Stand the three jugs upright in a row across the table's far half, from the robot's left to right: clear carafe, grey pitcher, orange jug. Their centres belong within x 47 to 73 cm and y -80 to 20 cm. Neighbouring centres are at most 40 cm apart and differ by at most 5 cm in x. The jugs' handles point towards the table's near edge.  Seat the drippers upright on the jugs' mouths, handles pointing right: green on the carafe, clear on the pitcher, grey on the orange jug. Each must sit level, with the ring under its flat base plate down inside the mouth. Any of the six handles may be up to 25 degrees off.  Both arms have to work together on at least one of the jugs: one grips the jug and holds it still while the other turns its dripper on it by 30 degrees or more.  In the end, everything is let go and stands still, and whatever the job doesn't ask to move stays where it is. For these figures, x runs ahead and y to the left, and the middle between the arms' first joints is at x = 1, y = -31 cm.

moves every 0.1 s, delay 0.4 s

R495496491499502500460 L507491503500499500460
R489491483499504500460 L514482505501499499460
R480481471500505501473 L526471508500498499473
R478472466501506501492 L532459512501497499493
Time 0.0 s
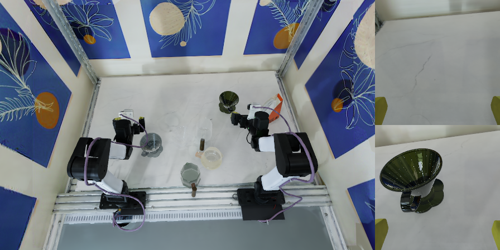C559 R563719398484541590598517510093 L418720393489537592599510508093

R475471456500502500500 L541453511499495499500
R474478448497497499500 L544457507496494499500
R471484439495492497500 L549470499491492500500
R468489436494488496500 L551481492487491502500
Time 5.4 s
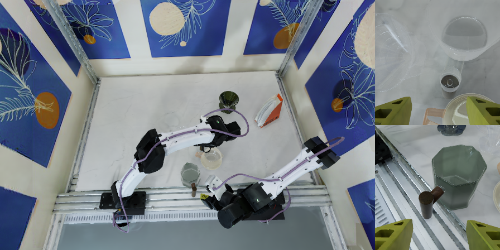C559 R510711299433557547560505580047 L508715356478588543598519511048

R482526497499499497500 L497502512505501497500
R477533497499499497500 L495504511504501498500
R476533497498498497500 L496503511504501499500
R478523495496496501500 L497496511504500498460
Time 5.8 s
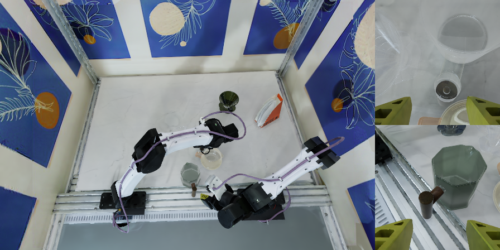C559 R510711299433557547560505580047 L509720358481588544598516511048

R479515495495496503500 L497492510504500499460
R482514496496496502500 L498492507503501499473
R484514497497496501500 L500492505503501499482
R486515498497496500500 L502492504502501498482
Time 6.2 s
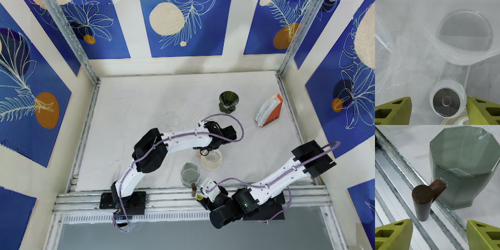C559 R506722301437559550562500578047 L508725358482588545598515511038

R487515498497496500500 L504493502502501497482
R487514498497496500500 L500475506503501498490
R488514498498495500500 L495457511504500499490
R490510497498495500460 L496444518504500499490
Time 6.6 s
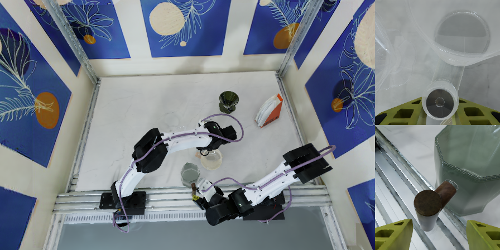C559 R502726301435558550563503578047 L509725358482588545598514511019

R492506495498496500460 L497436524505500500490
R493502495498497500474 L495435529506500501490
R494500496499498500482 L491440530506500503490
R495499496499498500482 L485454527505500505490
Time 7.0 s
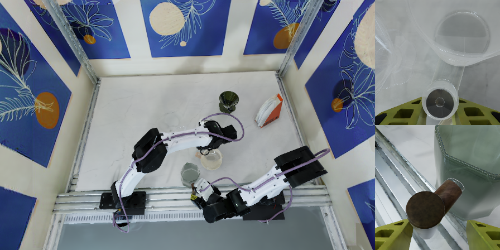C559 R500730302435558549562504578037 L509722359483588545598514511019

R494498496499499501482 L479463525505500507490
R492485497498498501490 L464465526505500505490
R489473496497497502490 L454461529505500502490
R484453498497498502490 L436465532505499501490
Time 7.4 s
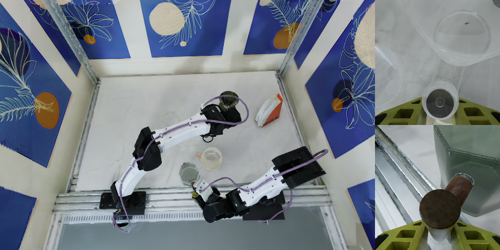C559 R500731302434558548562505579019 L514702366490587549599504513019

R476435500498499504490 L426460533506499498490
R467424505500500502490 L421461532507500496490
R465425509 L424467533508501495490
R465433515503500497490 L428478531508502496490
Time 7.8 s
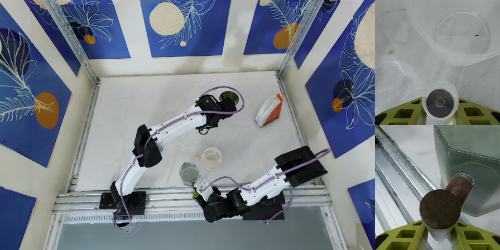C559 R500729302434559547561505579019 L505699372484587546599511514019

R466441519503499496490 L430485531507503498490
R463449534503499496490 L431488531507503498490
R459452546502498498490 L431488531508503498490
R458458560502498501490 L430487531508503497490
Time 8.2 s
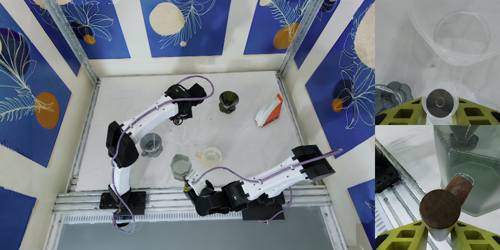C559 R490706303432556548563511577019 L477694379480588543597513519019

R457463565503496502490 L430487531509504498490
R457470569503494503490 L430489532509505498490
R455472570503493505490 L431492532508505498490
R453471572503492508490 L431498533507505498490
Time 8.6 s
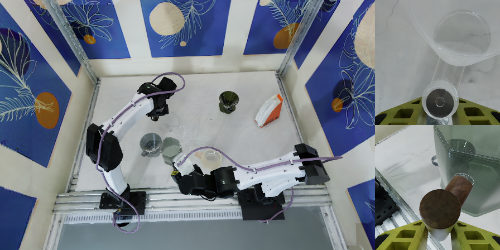C559 R480692317437557553569508572019 L451698385477589539596516522019

R451469574504492510490 L431504534506505499490
R449471576505492511490 L434509535507505499490
R448472577506493512490 L437514535507506499490
R448480576506493511490 L447514534509506499490
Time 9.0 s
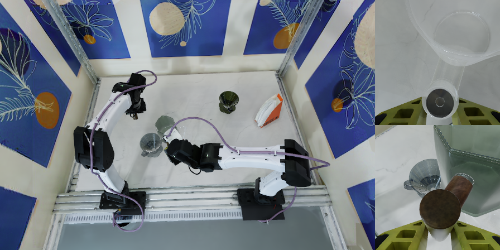C559 R473692342445562556573503568019 L425702391476591534596516525019

R448486575505494510490 L455511533511506500490
R446496571505494509490 L471508531512506501490
R446504567505495508490 L481506529513506501490
R447516556505497507490 L490500525512505501490
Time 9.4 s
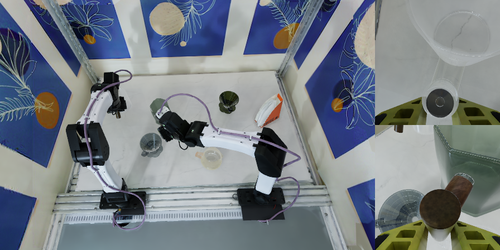C559 R464695367447564556575504566019 L402708396477592532595514527019

R448524549505500507490 L494493522511504501490
R452525538504499507490 L495489521510503501490
R456522533505500507490 L494488519510502501490
R465512524505499508490 L494488517509502501490
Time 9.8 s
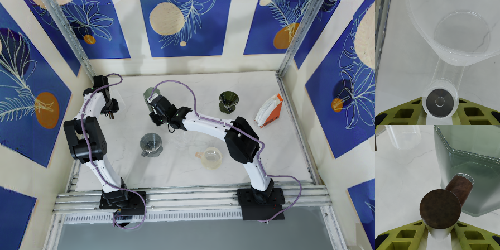C559 R453702387448564557576504565019 L393714399478591534596514526019

R472503519506499508490 L494488517509502501490
R479489514506499509490 L494488517509502501490
R481477513506499510490 L494488517509502501490
R482470512507499511490 L494488517509502501490
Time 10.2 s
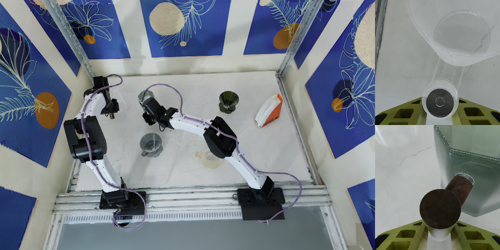C559 R440721399450566557577503563019 L393715400479591535596513524019

R482469512507499511490 L495489516509501501490
R483472511507499510490 L495489514508501501490
R483472511507499510490 L496490513508501501490
R483472511507499510490 L496490512507501501490
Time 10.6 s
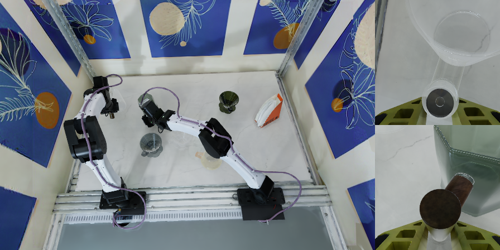C559 R438728400452567556577503563019 L392715401479591536596513524019

R483472511507499510490 L496490512507501501490
R483472511507499510490 L496491511507501501490
R484474510506499510490 L496491512507501501490
R485478509505499509490 L496491511507501501490
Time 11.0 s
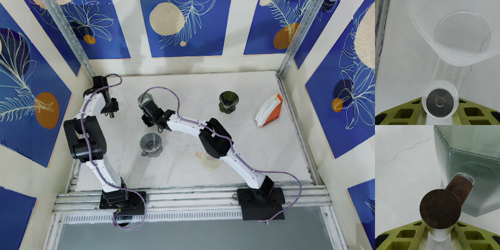C559 R438727400451567556577503563019 L392715402479590538596513524019

R486479508505499508490 L496491511507501501490
R486479508505499508490 L496491511506501500490
R487481508505499508490 L496491511506501500490
R487482508505499507490 L496491511506500501490
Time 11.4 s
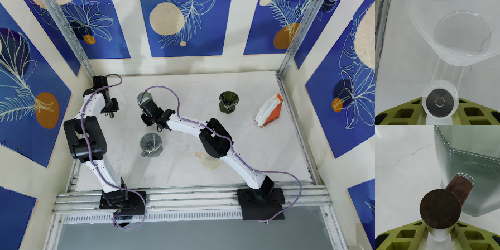C559 R437726401450565557577503563019 L392715402479590538596513524019

R488482508505499507490 L496491511506500501490
R488482508505499507490 L496491511506500501490
R488483507505499507490 L496491511506501500490
R488483507505499507490 L497491511506501500490
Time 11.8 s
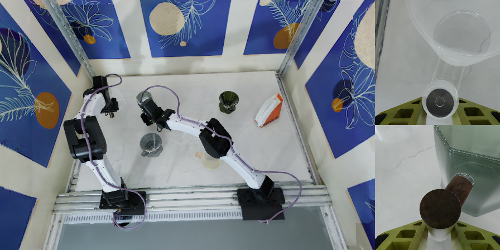C559 R437725401450565558577504563019 L392715402479590538596512523019

R488483507505499507490 L497491511506501500490
R488483507505499507490 L496491511506500501490
R488483507505499507490 L496491511506500501490
R488484507504499507490 L496491511506500501490
R490486506503499506490 L496491511506501501490
R493490503502499504490 L496491511506501500490
R496496501 L497491510506501500490
R497498501 L496491510506500501490
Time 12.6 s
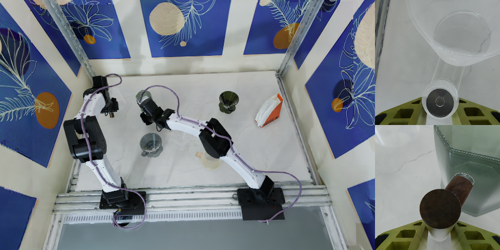C559 R436723402449563559577504563019 L392715402479590538596512523019

R498499501 L497491510506500501490
R497498500 L497491510506500501490
R497498500 L497492509505500501490
R498499500 L497492509505501501490
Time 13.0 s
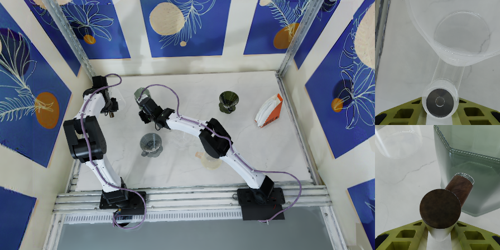C559 R434721403447560560577505563019 L392715402479590539596512523019

R498498500 L498492509505501500490
R493498495500502503490 L499491508507496503490
R488499489499506505490 L500489507509492505490
R489505488498511507490 L500499507507492505490
R492511490497514507490 L499506506505493504490
R500520496496511505490 L498506508506495504490
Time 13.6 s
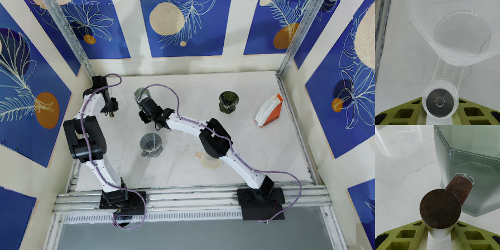C559 R434721403447560560577506563019 L392714402479590539596512524019

R507527502497509501490 L496508509506496503490
R509526505498506500490 L497510509505497503490
R510528505499504499490 L497510509505498503490
R510530504499503498490 L497510509505498503490
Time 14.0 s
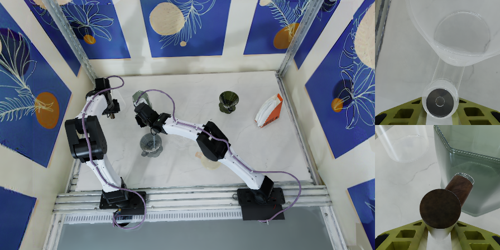C559 R430722398448558563581510557019 L392717402476589538595514528019

R509531503499502498490 L498509509506498503490
R509530503499502498490 L498506510506498503490
R509529503499502498490 L498503509505498503490
R508525503 L498501508504498503529
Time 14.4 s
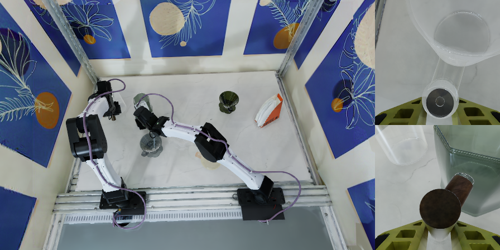C559 R430726397450558564583513554019 L392722402475589538595514529019

R509524503498502498490 L498500507504498502529
R510524502497501497529 L498501504502498502523
R511524501497501496529 L499503499500499501500
R512522503497502496523 L501481499502498501500
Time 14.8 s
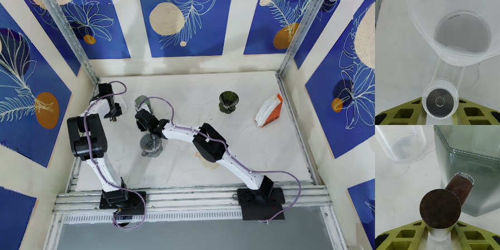C559 R430731397450557565584513553019 L391725402475588540595514529021

R515523505496502494500 L502459500504498502500
R519509497495501493500 L505444498504499501500
R522495489495500493500 L507431497504500501500
R527483484495500493500 L519435490503508498500
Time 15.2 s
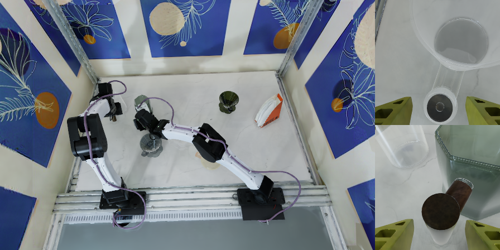C559 R429729398448553567583515553046 L391724404474587542594514530047

R530466482495500494500 L531447482500516495500
R543455490494499491500 L546464473496526491500
R555457494492497487500 L557471470494534489500
R574471493489496478500 L569475470494539487500
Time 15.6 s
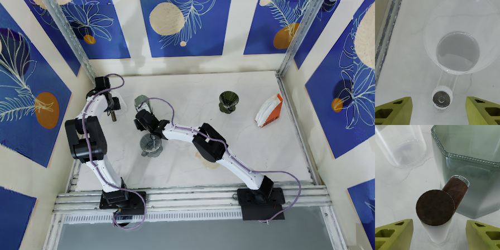C559 R430730398449555567584514552046 L391712406474585546594513530047

R590486493486495471500 L578477470494543486500
R599498491483494466500 L586486471491544484500
R600502488482492463500 L590495470488544484500
R602505487482492462500 L591498469487544484500
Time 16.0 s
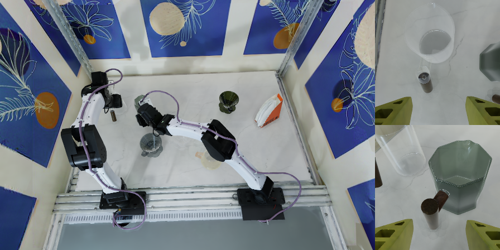C559 R438713396450555567584513552046 L402702401490587548599506510047

R604506487482492460500 L590503467485543485500
R608511485481492461500 L587507465483543486500
R610513484480493461500 L584507464483543487500
R610511484482493465500 L576509464484541488500
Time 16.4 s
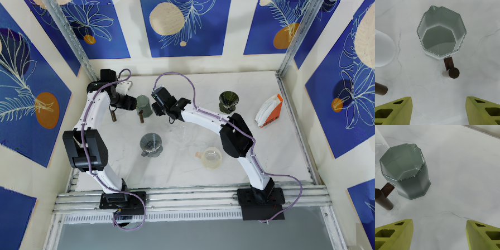C559 R462703402465568564586496551046 L426698396519590540595493469047

R609509483483493468500 L569512463484540489500
R605510484484494472500 L556514465484536490500
R599510486486495476500 L547515467485532492500
R586513486487495480500 L534514470486525494500
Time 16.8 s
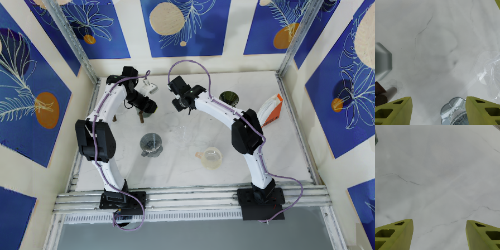C559 R489704406487581557581476554046 L452701392541590516572478434047

R575514485487495482500 L525513472488520495500
R557515483488495486500 L514506475489513496500
R545516482489496488500 L508501479491508496500
R531513479490496491500 L505496482492504497500
